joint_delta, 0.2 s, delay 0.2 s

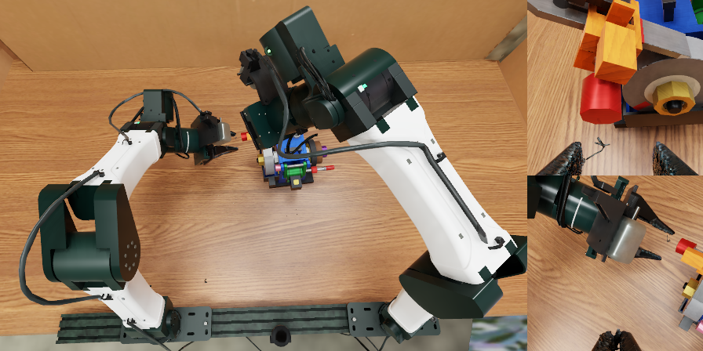R joints 37 108 127 -77 -15 9, 328 47 337, 27 51 -82, 58 -77 -29, 0. L joints -1 111 72 -28 59 75, 405 104 138, 20 -86 -48, -97 -12 -19, 32. Camera 62 39 785, 37 -2 -93, -3 -100 1

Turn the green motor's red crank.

L525478534437526553501
